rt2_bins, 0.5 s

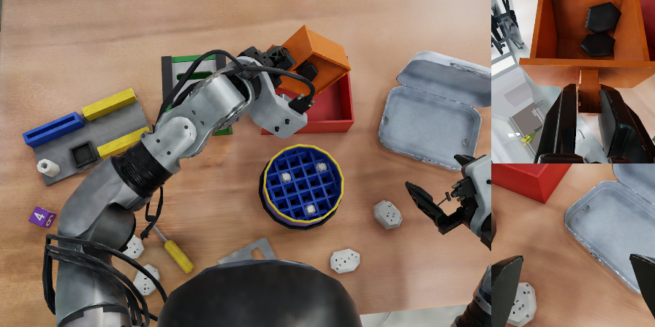R 239 -270 92, 72 34 -60, 42 -91 -2, 82. L 407 -44 149, 63 -50 -59, -22 62 -75, 15. Camera 113 16 689, 25 -1 -97, -4 -100 0

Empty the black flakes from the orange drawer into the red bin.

0 128 128 128 128 128 128 0 118 127 126 133 85 102 255
